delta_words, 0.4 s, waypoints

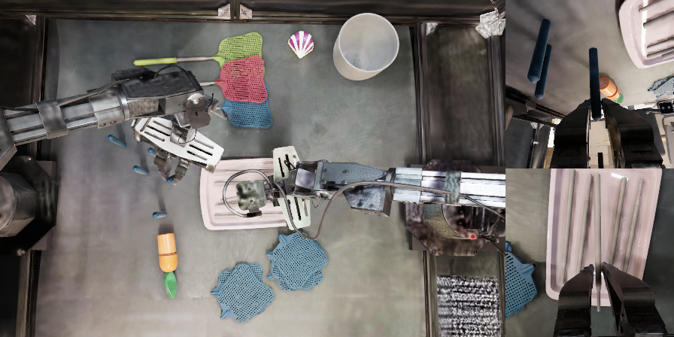R 72 801 29, -29 96 -5, -18 0 98, 7. L -126 742 54, -21 83 -51, 92 0 -38, 11. Camera 854, 4 99 10, 100 -4 0

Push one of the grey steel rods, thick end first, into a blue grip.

R left 5 up 61 away 11 ccw 11 tipleft 1 close 7 L right 1 up 23 near 6 tipaway 11 cw 3 tipright 6 close 11
